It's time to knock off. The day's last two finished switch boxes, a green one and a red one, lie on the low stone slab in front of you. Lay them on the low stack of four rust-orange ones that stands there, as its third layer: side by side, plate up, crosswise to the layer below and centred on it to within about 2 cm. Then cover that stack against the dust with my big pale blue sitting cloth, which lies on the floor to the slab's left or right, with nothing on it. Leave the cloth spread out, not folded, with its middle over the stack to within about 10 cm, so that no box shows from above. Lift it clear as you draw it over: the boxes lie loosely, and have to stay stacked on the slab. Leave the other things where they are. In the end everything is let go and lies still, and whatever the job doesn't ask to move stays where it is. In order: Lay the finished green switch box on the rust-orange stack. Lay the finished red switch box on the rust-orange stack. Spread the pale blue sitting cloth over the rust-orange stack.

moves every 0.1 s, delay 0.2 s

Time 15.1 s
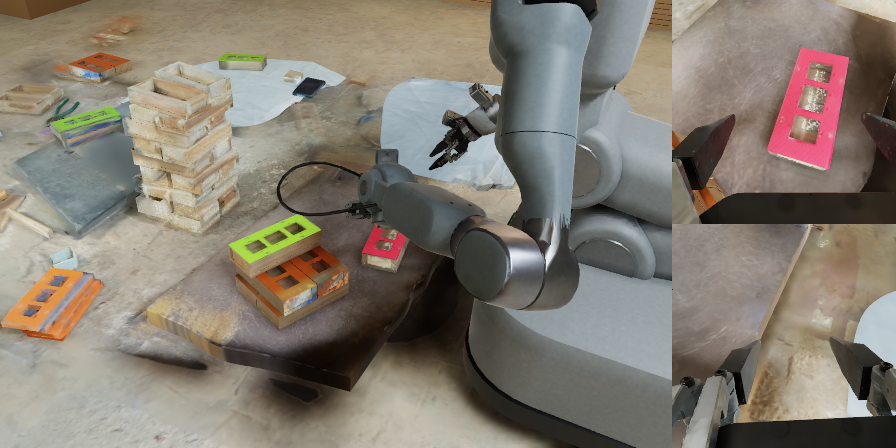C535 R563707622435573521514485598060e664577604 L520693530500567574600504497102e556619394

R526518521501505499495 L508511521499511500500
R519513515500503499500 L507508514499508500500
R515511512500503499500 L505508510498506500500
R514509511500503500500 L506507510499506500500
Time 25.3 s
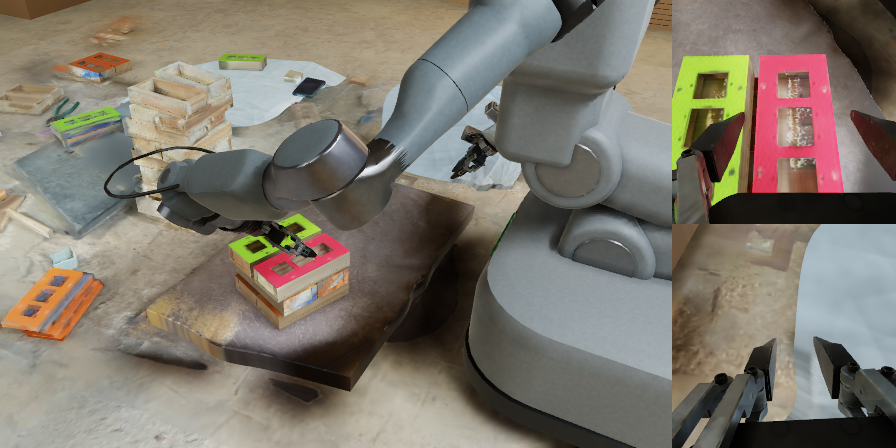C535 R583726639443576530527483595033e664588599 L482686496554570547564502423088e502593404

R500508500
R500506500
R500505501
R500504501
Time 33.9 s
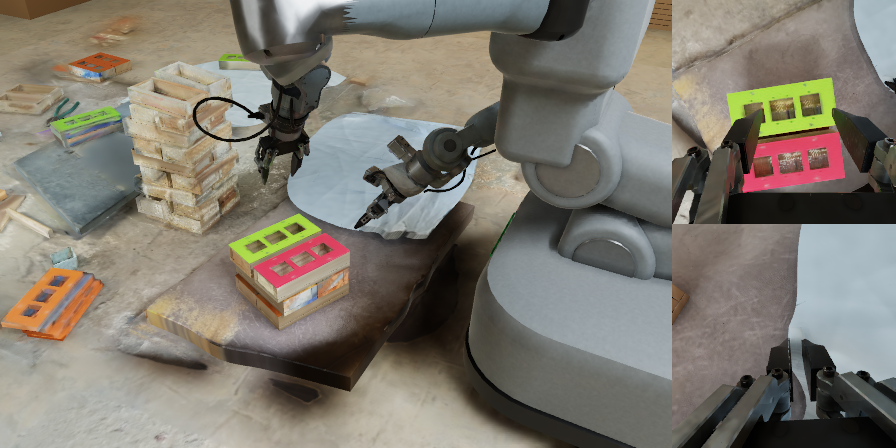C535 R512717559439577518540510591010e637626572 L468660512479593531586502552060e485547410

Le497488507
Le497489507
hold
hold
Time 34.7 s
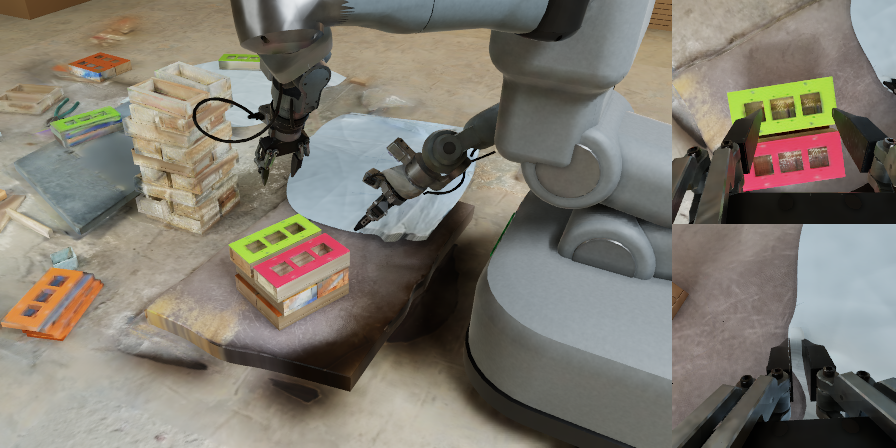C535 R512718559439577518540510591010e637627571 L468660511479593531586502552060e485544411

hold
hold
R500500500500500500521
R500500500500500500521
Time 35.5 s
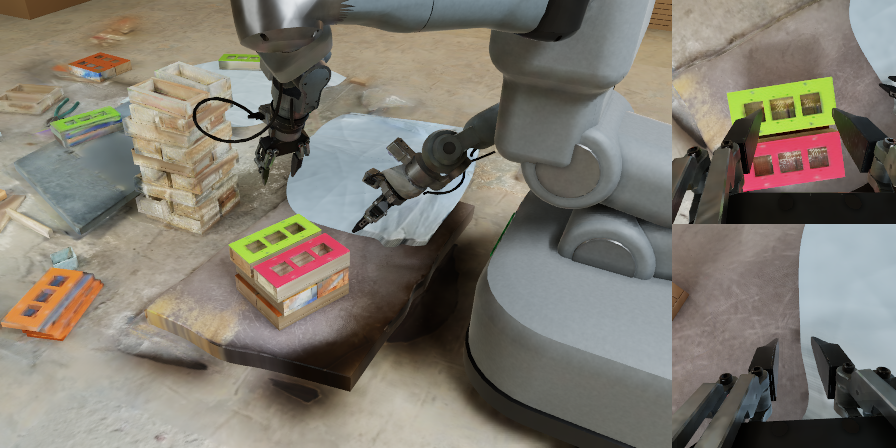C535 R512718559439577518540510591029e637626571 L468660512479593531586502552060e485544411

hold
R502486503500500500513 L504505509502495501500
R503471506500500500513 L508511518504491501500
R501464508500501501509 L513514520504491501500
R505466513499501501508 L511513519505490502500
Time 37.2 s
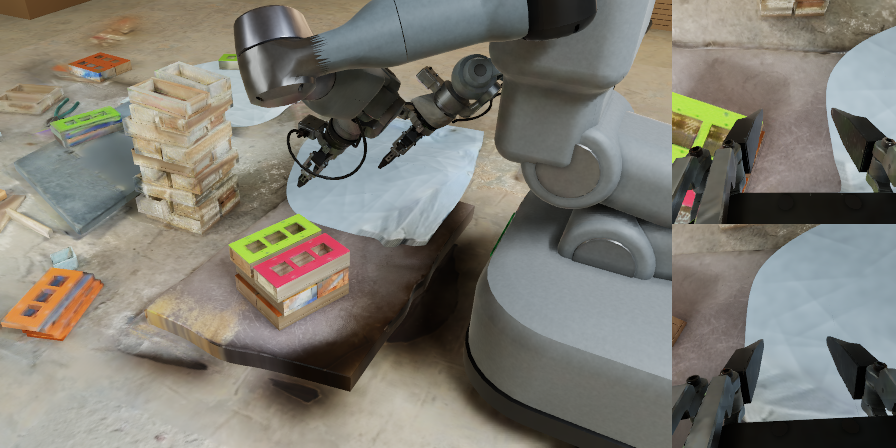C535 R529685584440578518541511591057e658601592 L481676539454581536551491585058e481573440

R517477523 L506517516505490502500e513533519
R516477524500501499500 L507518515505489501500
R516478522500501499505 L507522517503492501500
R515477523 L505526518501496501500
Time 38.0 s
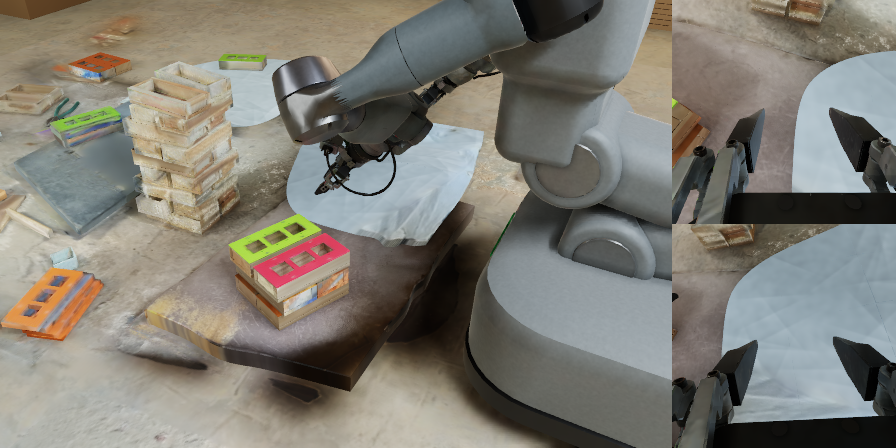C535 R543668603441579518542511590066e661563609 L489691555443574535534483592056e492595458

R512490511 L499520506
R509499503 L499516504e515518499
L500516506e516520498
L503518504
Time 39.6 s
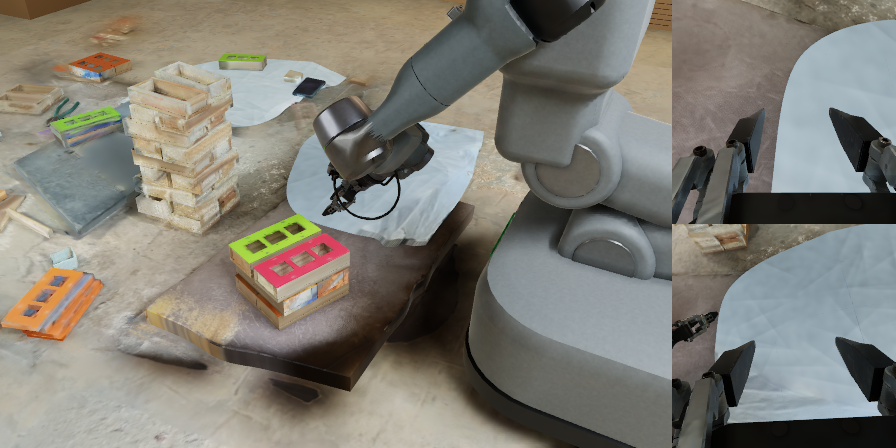C535 R548662609442579517541511590070e644531618 L492711563443575534533483593056e507612463

L499501499
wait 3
L496510498500500500488
L493517497500500500488
L492519495500500500492
L494515497
L496511498e508508496
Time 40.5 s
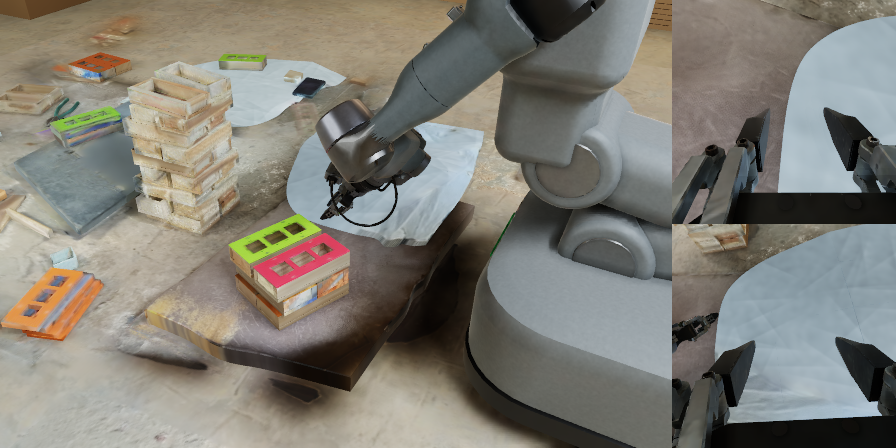C535 R548662609442579517541511590070e644531618 L490715563443575534533483593046e508613463

L498509499e508508497
L500509499
L500508500
L500505501
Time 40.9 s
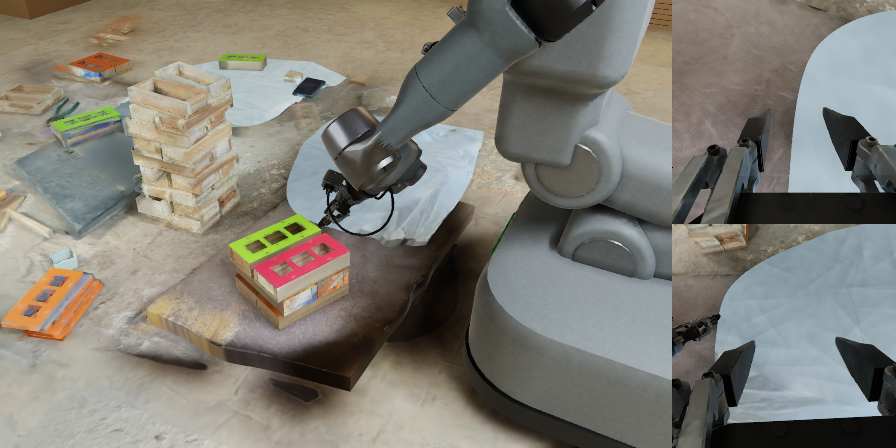C535 R548662609442579517541511590070e644531618 L488719562443575534533483593045e511616462

L500505500
L500505500
L500505500
L500504500e507506497
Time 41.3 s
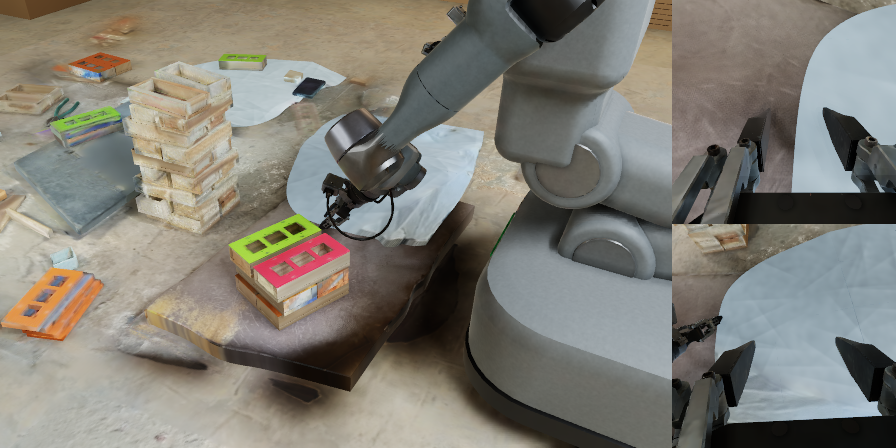C535 R548662609442579517541511590070e644531618 L488721562443575534533483593045e512617462

L501504498e506506496
L502504497
L501504496
L501504496
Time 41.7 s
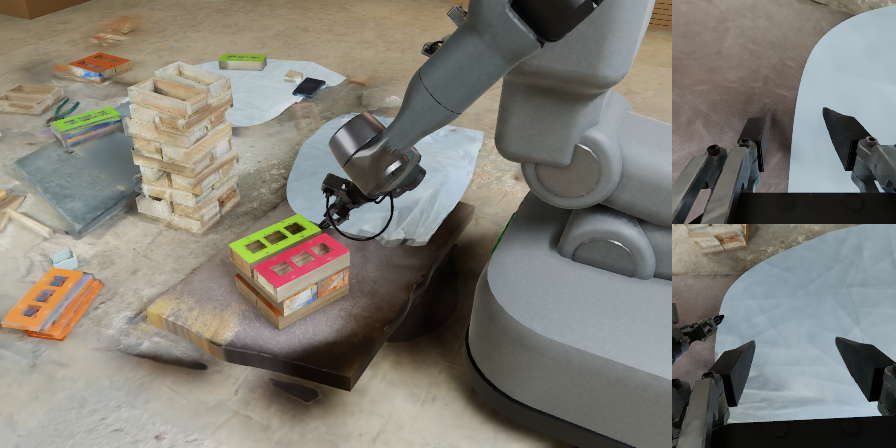C535 R548662609442579517541511590070e644531618 L488722563443574535533482593045e513618462

L501504496
L501504497
L501504497
L501504496
L502504496
L502504496
L501504496
L501504496
L502504496
L503503499498500499485
L504502501497501498485
L505502504498501499476
L504502505500500500484
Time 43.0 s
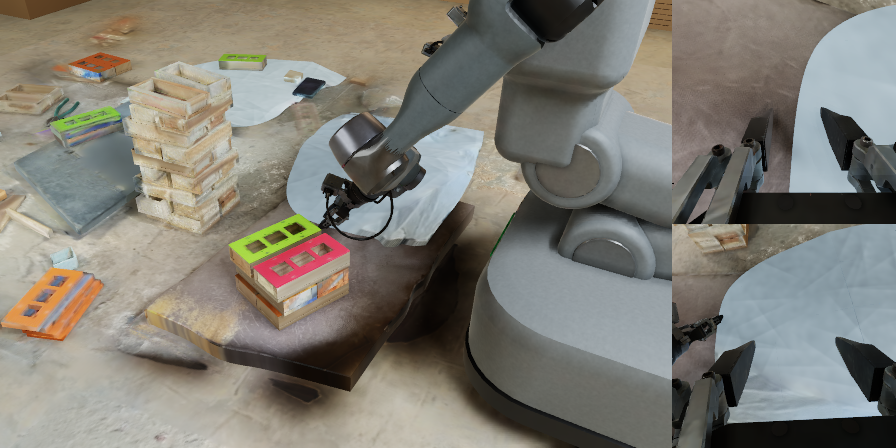C535 R548662609442579517541511590070e644531618 L488722563443575534533483593037e514618462

L503503502500500500482
L502505499500500500489
L502504499500500499482
L503504499500500499485
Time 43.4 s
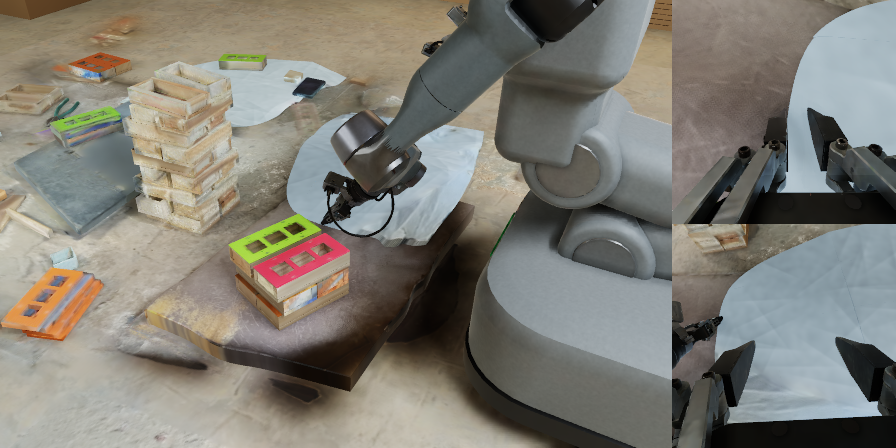C535 R548662609442579517541511590070e644531618 L489722565443575534534484593017e514618464

L504503498499500499489e505504498
L504502498499500499489
L504502498500500499489
L504482500
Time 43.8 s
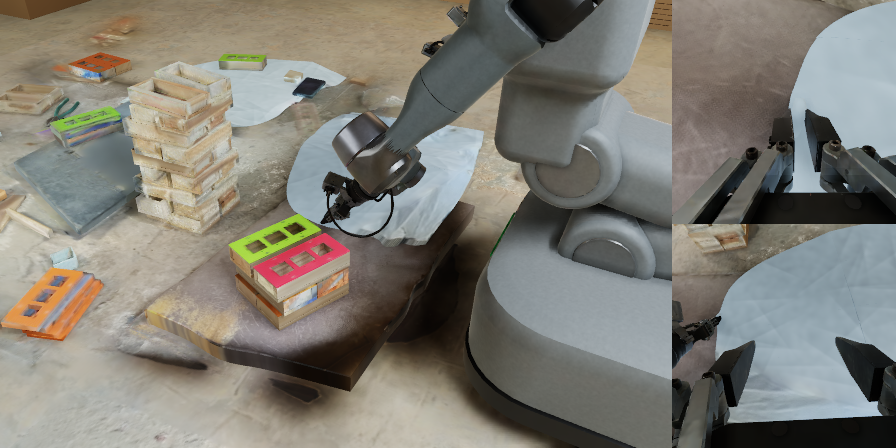C535 R548662609442579517541511590070e644531618 L489722565443575534533484593012e514618464

L504462502
L502447509
L502444512
L502466509e495498493
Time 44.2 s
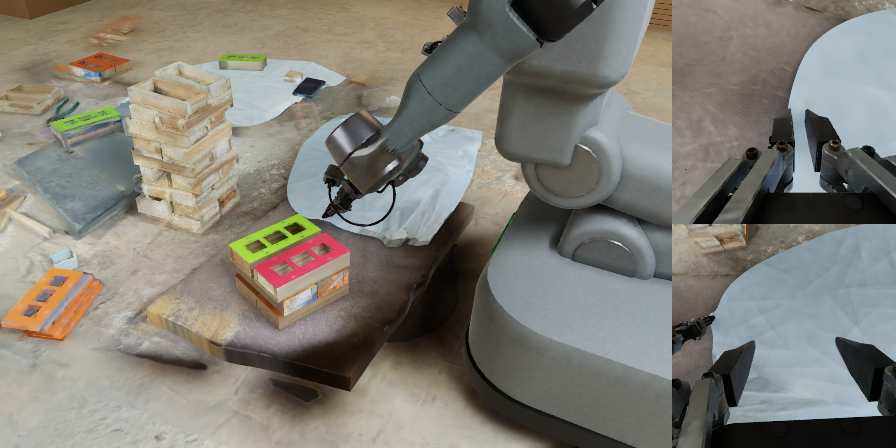C535 R548662609442579517541511590070e644531618 L490714563443576532533485593011e512617461

L501486506e503503495
L502500499
hold
L500498501
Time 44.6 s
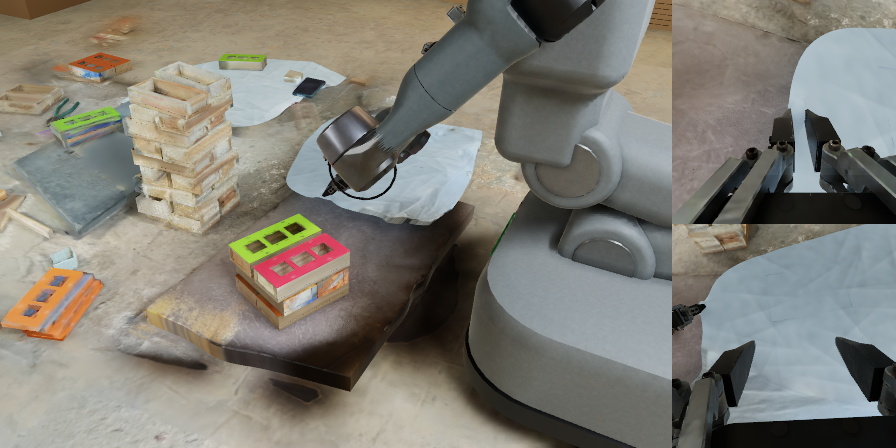C535 R548662609442579517541511590070e644531618 L490703566444576533534484593011e509615460

L500498501
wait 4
L501476500506501498490
L503452501513502495490
L505439503517503494490
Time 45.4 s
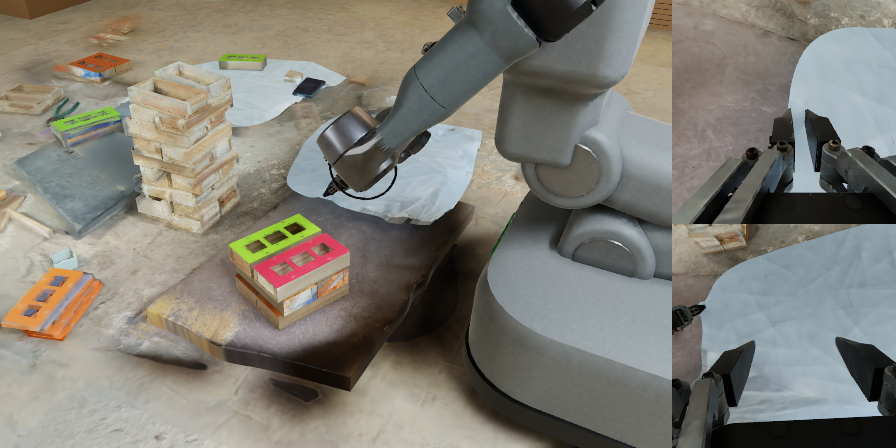C535 R548662609442579517541511590070e644531618 L490702566444576535534482593011e508614457

L509438505517503494490e494496458
L510439504516503493490e499498460
L509440503516503493490
L506439501517503494490
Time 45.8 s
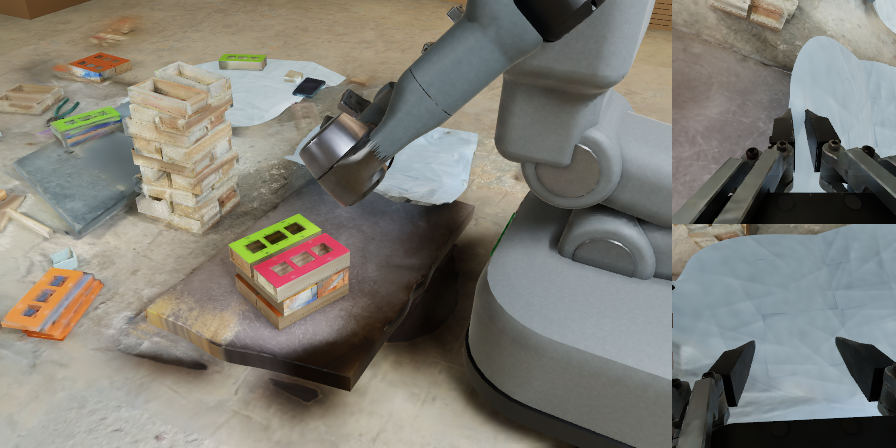C535 R548662609442579517541511590070e644531618 L491680566451570552534461585011e503611442

L506439499517503494490
L503440495510502496490e501494474
L503440495505502499491e499495487
L502438495502502500491
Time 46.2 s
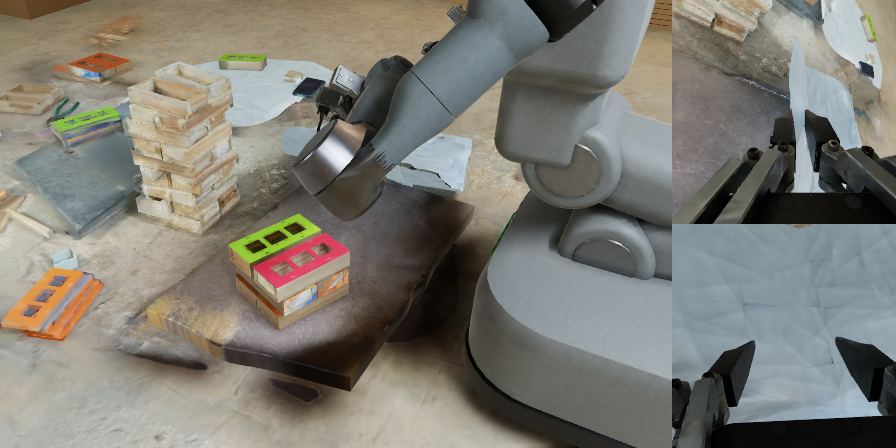C535 R548662609442579517541511590070e644531618 L493657566459562567533441574010e502607429

L500440492
L499437492500501502491
L498438491499502502491e489488506
L497439488e489486504
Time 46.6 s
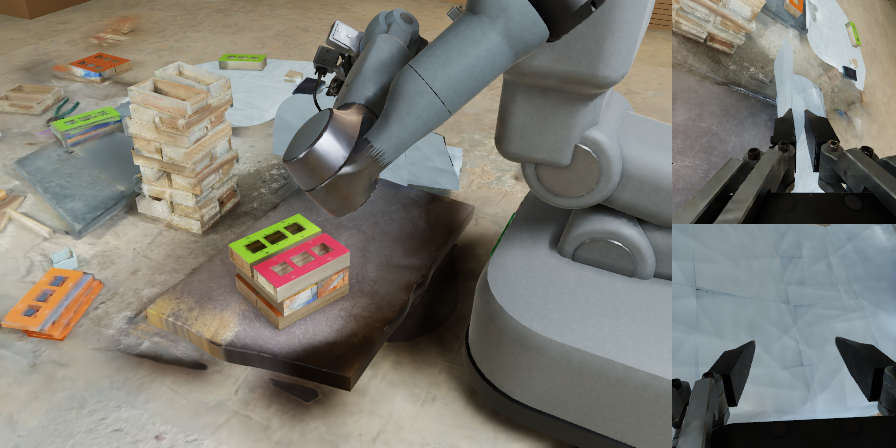C535 R548662609442579517541511590070e644531618 L493631562460562568533441573010e498602426

L494440485500501502491
L490445477
L487447472499501502491
L483456464498501502491
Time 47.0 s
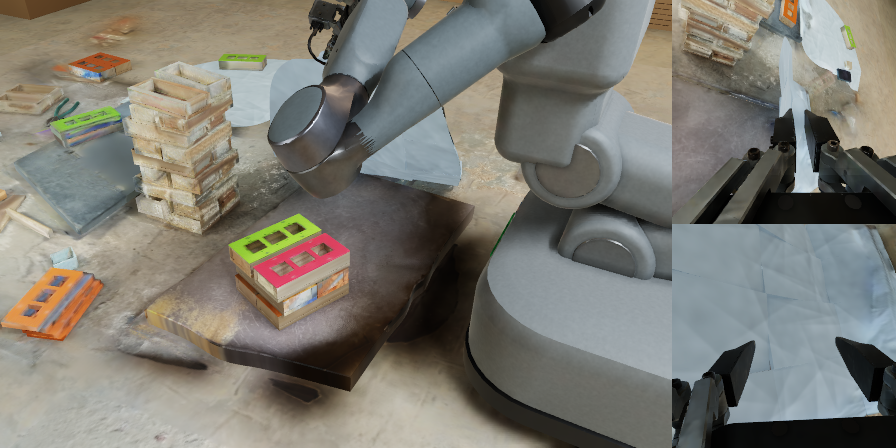C535 R548662609442579517541511590070e644531618 L492612556461563567535443574010e494596426

L480459461499501503491e495460457
L480472462e501462453
L482478468500499503491
L486485470499500502491
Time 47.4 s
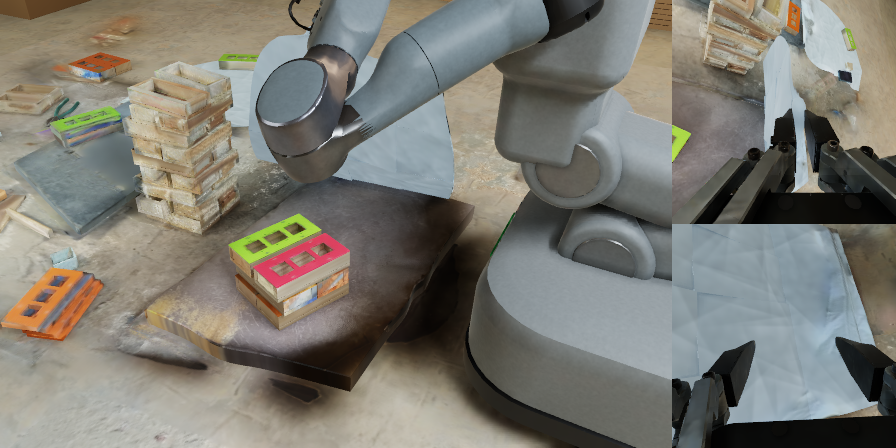C535 R548662609442579517541511590070e644531618 L485596541461565566537445575010e491583414

L491489481
L489490480e510479473
L490490475499500501491e514475467
L484486468498499502492
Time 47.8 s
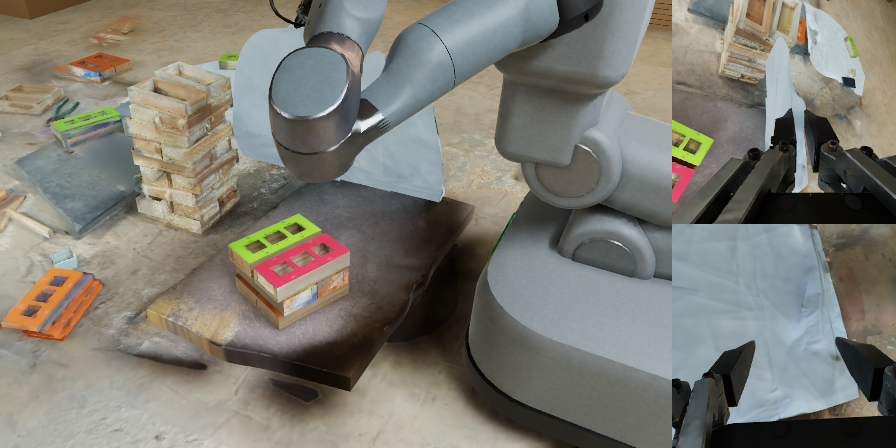C535 R548662609442579517541511590070e644531618 L480590530460564565538447576009e495575400

L491489481
L488490480
L487491474499500500492
L481489467498499501492
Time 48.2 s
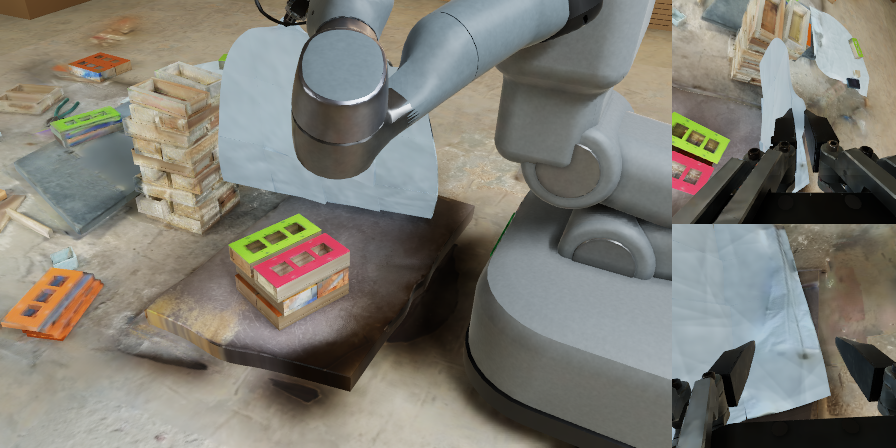C535 R548662609442579517541511590070e644531618 L476586520459565564539449577009e502566388

L488492480
L487497478499499501492
L487500472
L482500465498499501492
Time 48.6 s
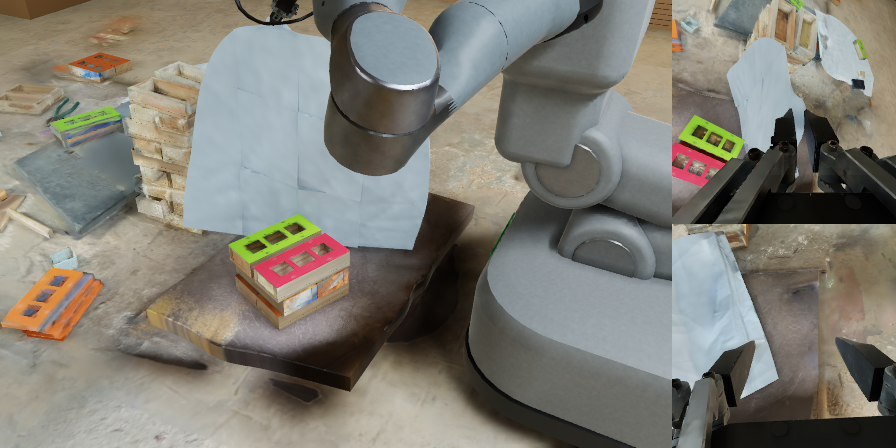C535 R548662609442579517541511590070e644531618 L471583510459566563539451578009e511559377

L487500478
L488504479
L487508473499500500492
L482512464497498500492
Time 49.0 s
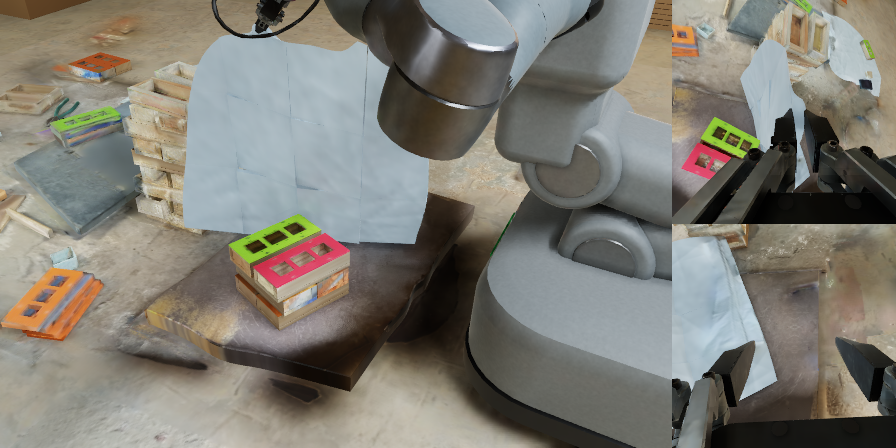C535 R548662609442579517541511590070e644531618 L467583499458566562540452578009e523550369

L488509478
L489512479e521475495
L488517476499500500492e525470495
L484521468497498500492
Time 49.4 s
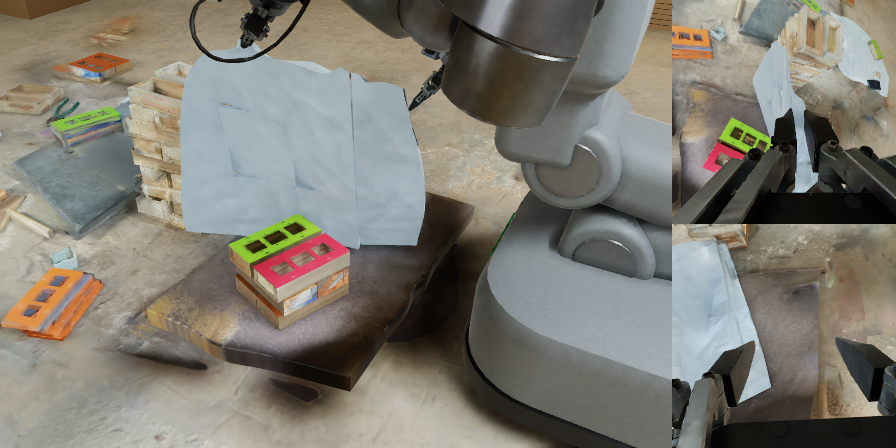C535 R548662609442579517541511590070e644531618 L462586489457567561540454579009e535541364

L490515479
L491516480499499500492
L489520476
L486524470498499500492
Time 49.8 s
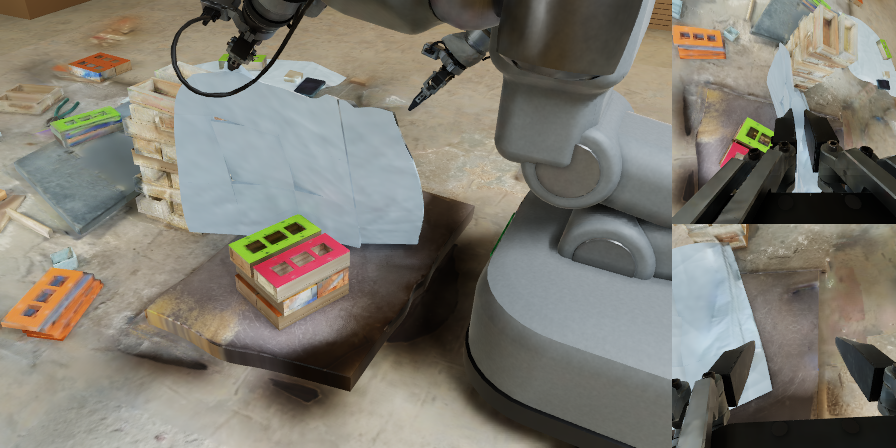C535 R548662609442579517541511590070e644531618 L457592480456568559540456580009e543532363

L490517479e505484503
L491518482499498499492e503484504
L489523479498499500492
L487528474
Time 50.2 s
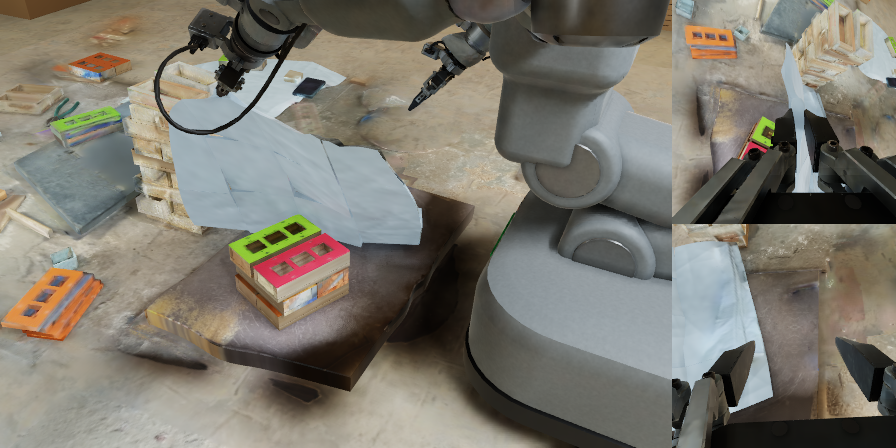C535 R548662609442579517541511590070e644531618 L453599471455568558540458581009e547527363

L491518482
L492520482498498500492
L491526481498499501492e494493504
L490532478498499501492e492494504
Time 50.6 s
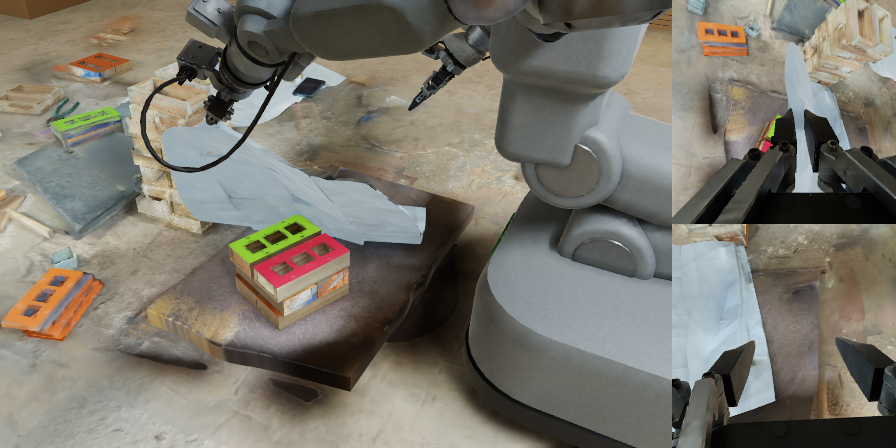C535 R548662609442579517541511590070e644531618 L449608463454569556540460582009e546524364

L493523483
L494523487498499500492
L493528487498500500492
L493535484498500500492
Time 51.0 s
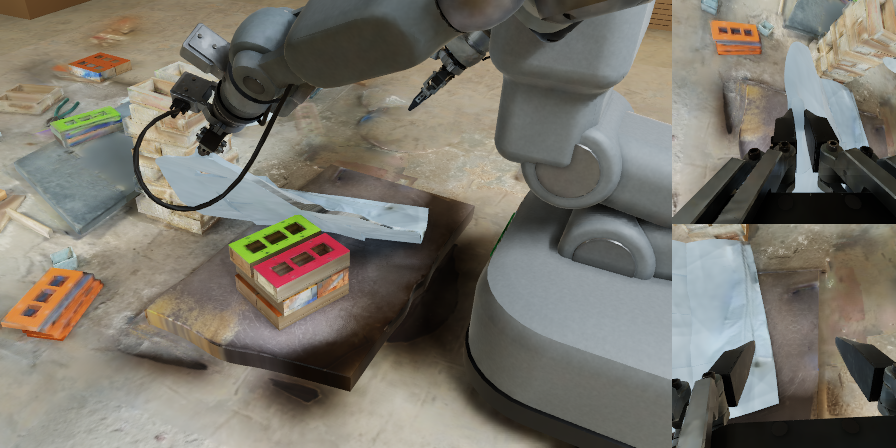C535 R548662609442579517541511590070e644531618 L447617457453570554540463584009e545523364

L495524488
L495524489498499500492
L494529487497499501492
L494537484
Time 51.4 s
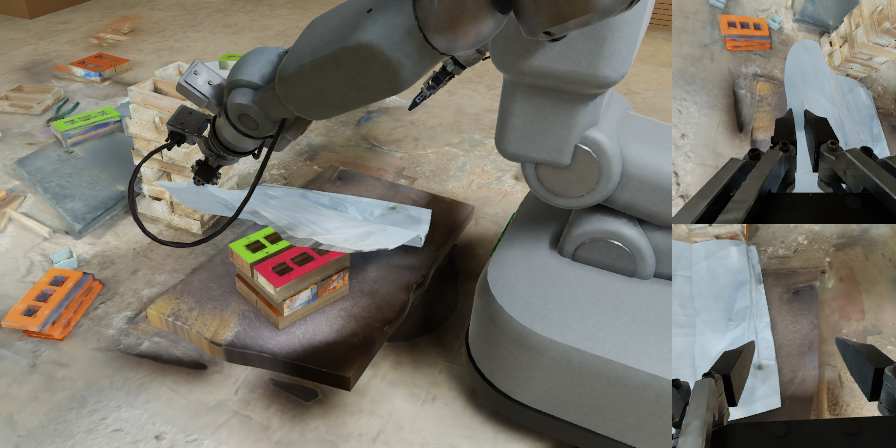C535 R548662609442579517541511590070e644531618 L444627452452571552541466584009e541525365

L496525489
L495525488498500500492
L493529486497500501492
L494536483497499500492
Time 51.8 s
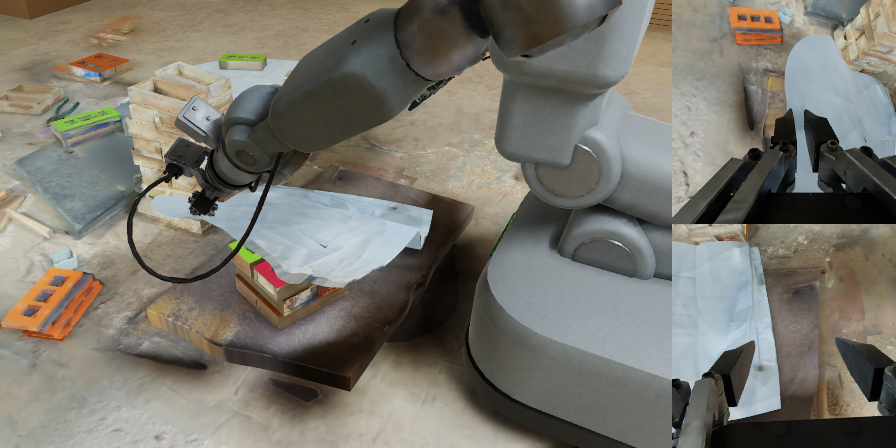C535 R548662609442579517541511590070e644531618 L442638448451572550541469585009e537529365

L496524488
L495524487498499501492
L492528485497500502492
L493536481496499501492
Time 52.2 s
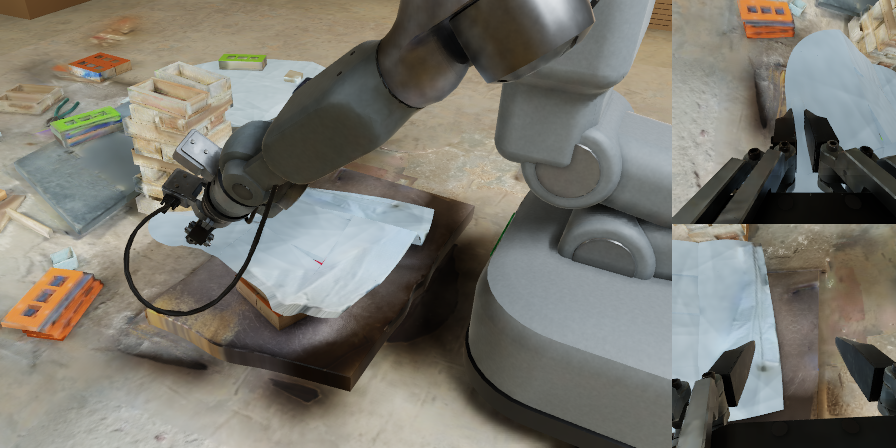C535 R548662609442579517541511590070e644531618 L440649444450573548542472586009e533534366

L494523486497499500492
L494523485497499500492
L491527482497500502492
L492534480496500502492
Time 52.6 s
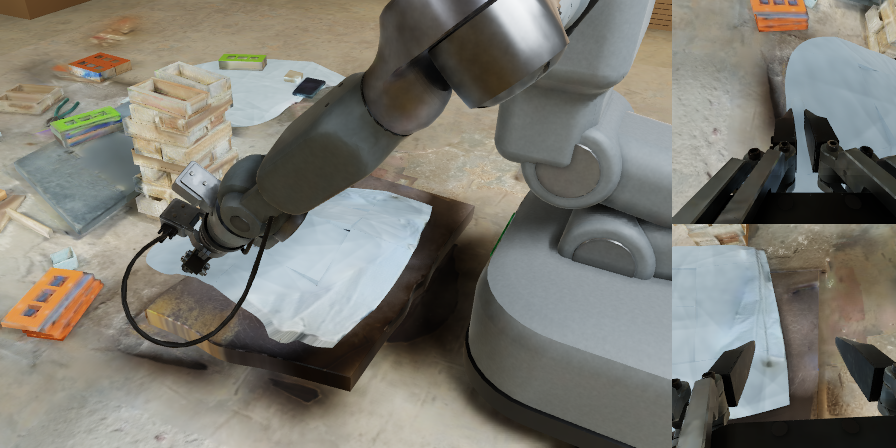C535 R548662609442579517541511590070e644531618 L438659438449574544542476588009e529539366

L494524484497499500492
L495524486497499500492
L493530485496499502492
L494537483496499502492
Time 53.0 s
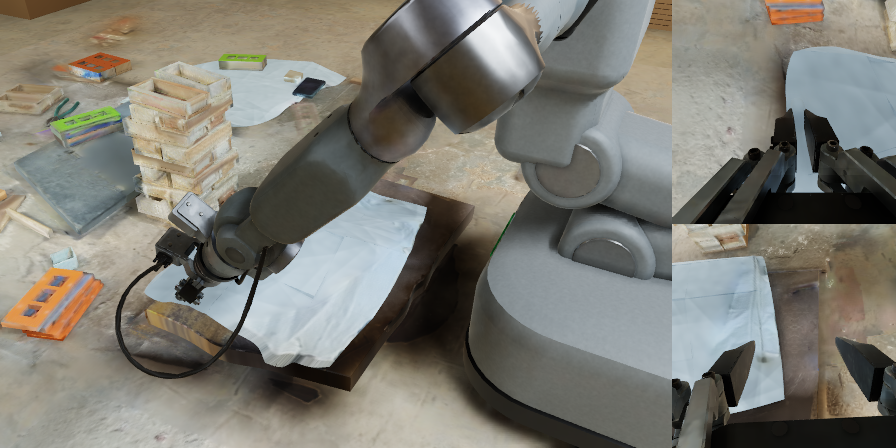C535 R548662609442579517541511590070e644531618 L435669433448574542543481588009e526545367

L496524487
L497525490497499501492
L497532493496500502492
L501540494495500501492
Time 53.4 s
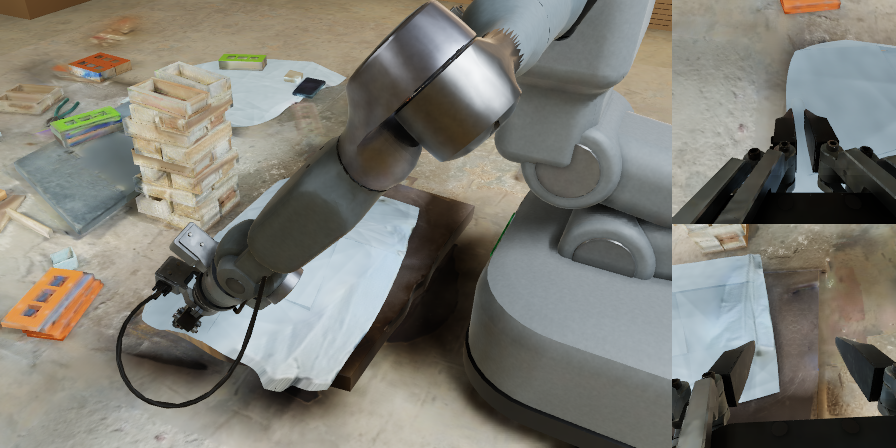C535 R548662609442579517541511590070e644531618 L433680429445575538543486589009e523552369

L501526494496499500492
L501526496497499501492
L499532497496500502492
L503541498495500501492e500535508
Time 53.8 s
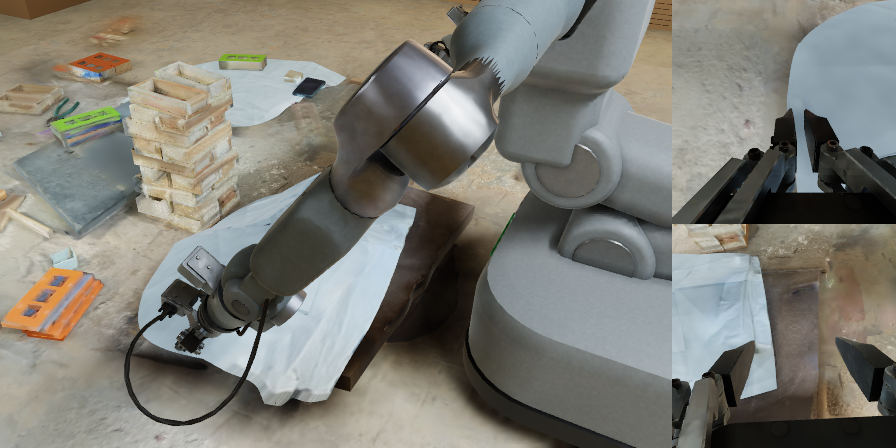C535 R548662609442579517541511590070e644531618 L432691428444575534543491590009e520561371

L501527497497499501492e503524505
L503526499498499500492
L502531502496499501492
L504530504497499501492
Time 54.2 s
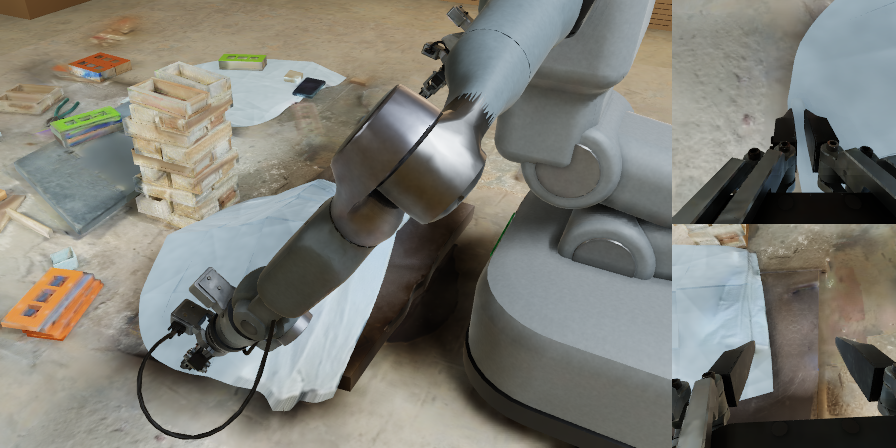C535 R548662609442579517541511590070e644531618 L432703428442576531543496590009e519571374

L505525506
L504523504498500500492
L506522507
L503513503
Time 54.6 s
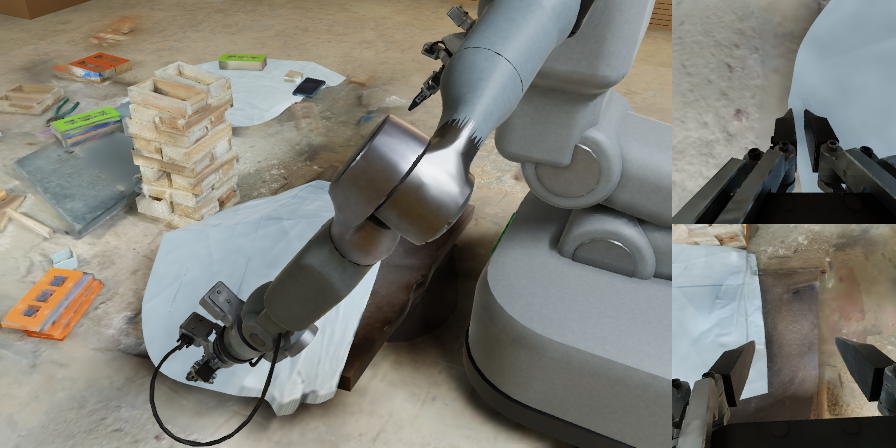C535 R548662609442579517541511590070e644531618 L434713431441576528543500590009e519580378

L502510501
L502511502499500501492
L504512505
L504510502
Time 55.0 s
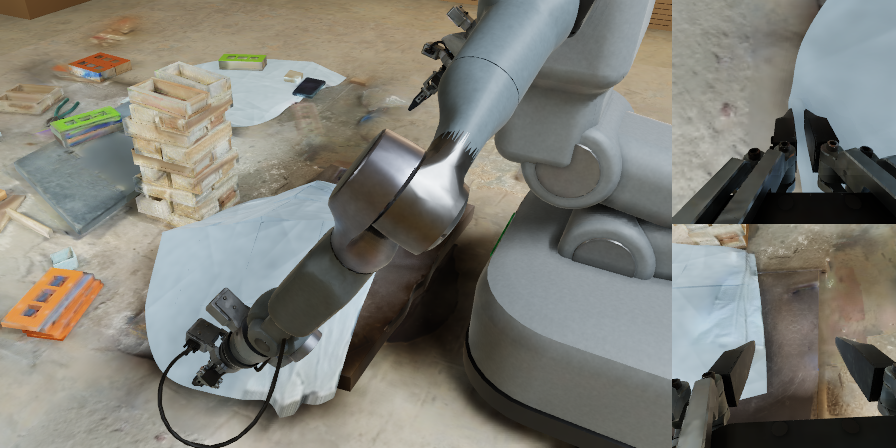C535 R548662609442579517541511590070e644531618 L435718433441576528543501590009e519584380

L503509500
L503509501499499500492
L503509502
L503508502
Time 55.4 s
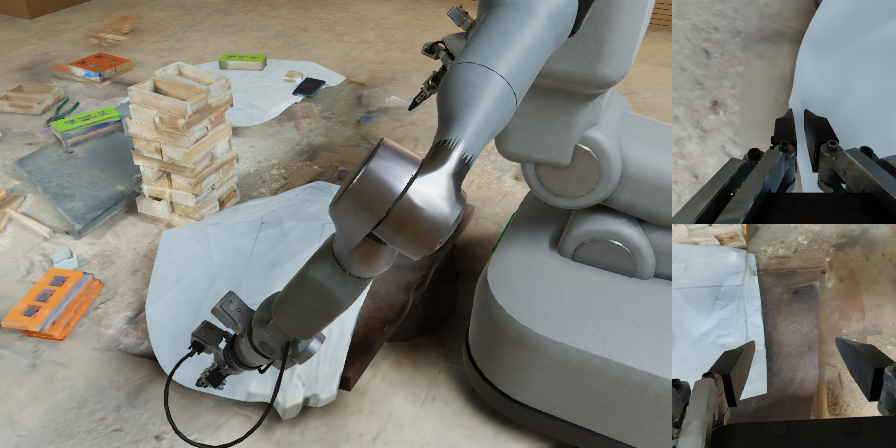C535 R548662609442579517541511590070e644531618 L435722435441576527543501590009e519587382

L502506499
L501504498
L501502498
L501502498
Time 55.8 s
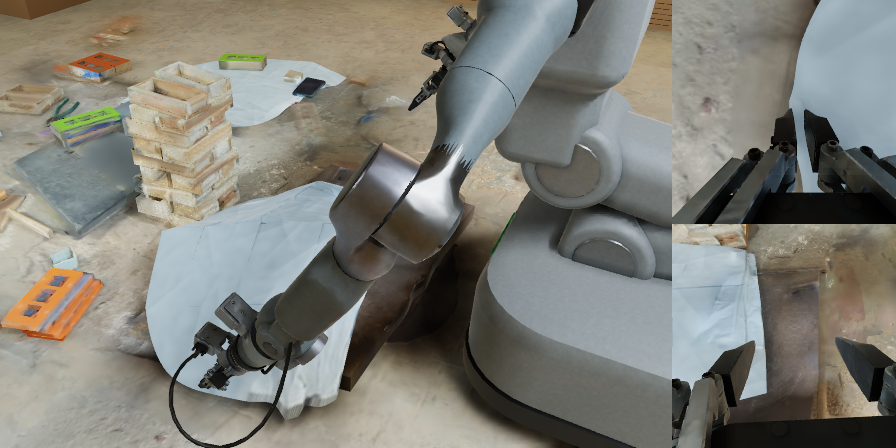C535 R548662609442579517541511590070e644531618 L436724436440576527543501590009e519589383

L501502499
L501502499
L501501499
L501501499
Le504503499
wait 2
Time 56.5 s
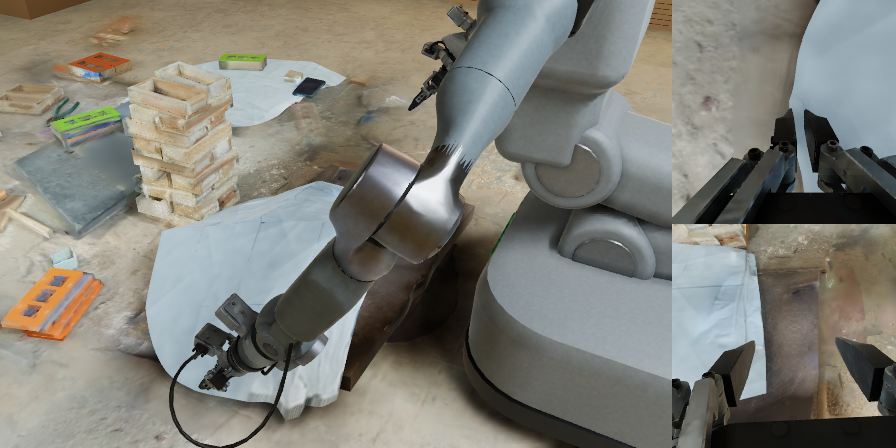C535 R548662609442579517541511590070e644531618 L436724436440576527543502590009e519589383

hold
hold
L500500500499500500518
L500500500499500500518
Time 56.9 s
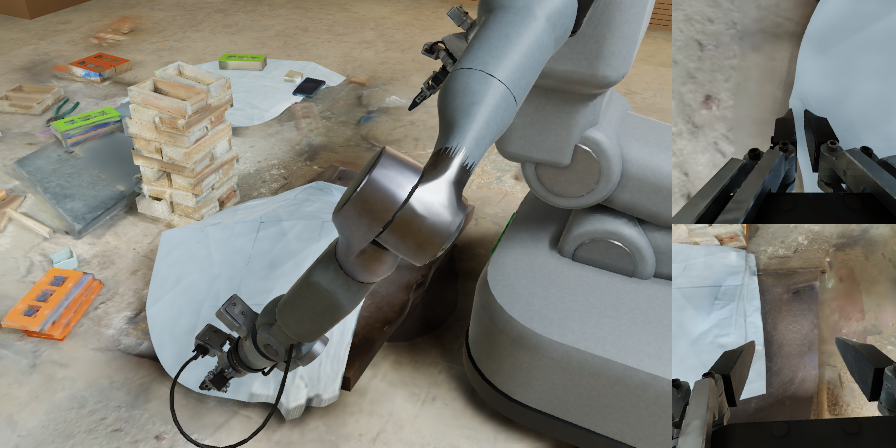C535 R548662609442579517541511590070e644531618 L436724436440576527543502590009e519590383

L501500501500501500514
L501500502
hold
hold
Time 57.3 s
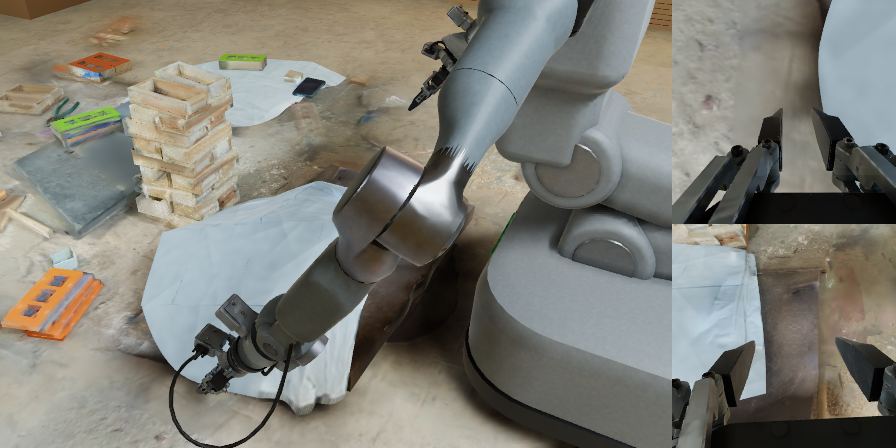C535 R548662609442579517541511590070e644531618 L436724435441576526543502590025e519590383

hold
L497481495
L495462490
L495451488500500501517
L502452494501500500517
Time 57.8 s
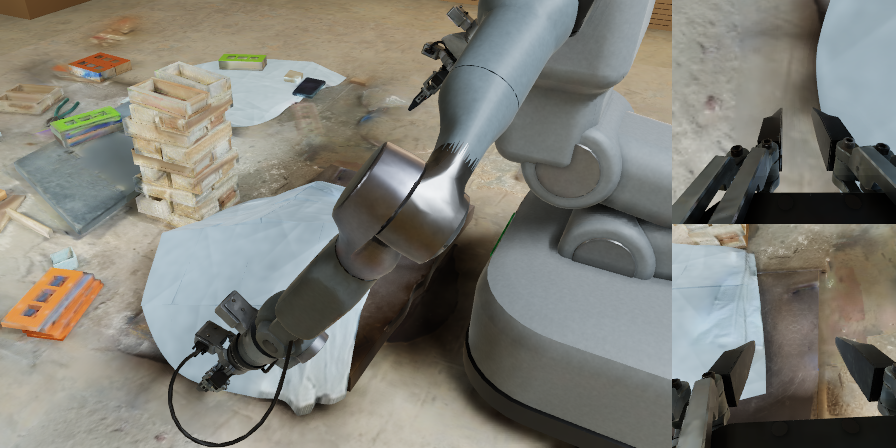C535 R548662609442579517541511590070e644531618 L436720434441576526543502590025e520586381

L508454499501500499531
L508453498500501500523
L508453498500501500535
L509454497501501499524
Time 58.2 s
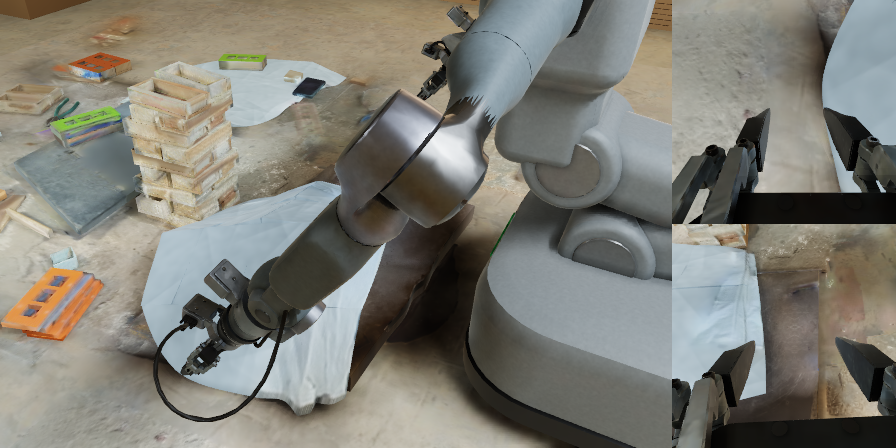C535 R548662609442579517541511590070e644531618 L436698429440576526542503590057e521567372

L508453498501501500535
L508453497500501500524
L506472500500501500515
L502491503
